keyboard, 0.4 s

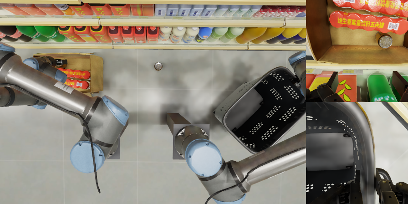R 855 1183 67, 0 100 0, 71 0 70, 24. L -568 1276 177, 0 98 20, -100 0 -3, 87. Camera 503, 2 100 -6, 100 -2 0

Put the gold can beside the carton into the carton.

R> a3 w11 e7 x24 L> d111 r1 s10 e1
